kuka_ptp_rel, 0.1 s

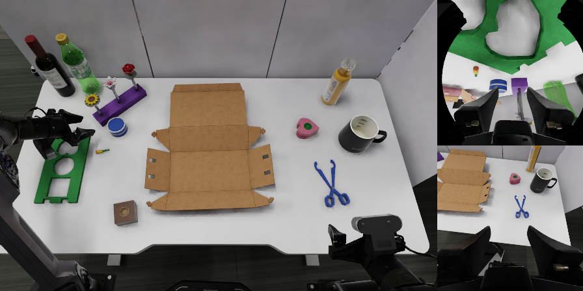R joints 7 19 -25 -2 59 -2, 134 -298 188, 67 8 -73, 12 -99 1, 71. L joints 30 126 -83 -58 54 -64, 459 409 53, 49 -49 -72, 73 68 3, 58. Camera -7 -13 853, 45 1 -89, 2 -100 0

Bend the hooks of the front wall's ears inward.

R: PTP_REL {A1 6.38, A2 4.77, A3 -0.72, A4 -3.58, A5 -0.25, A6 7.15}
R: GRIP(58.3)
L: PTP_REL {A1 -0.40, A2 -0.93, A3 1.05, A4 1.32, A5 0.52, A6 2.82}
L: GRIP(54.2)
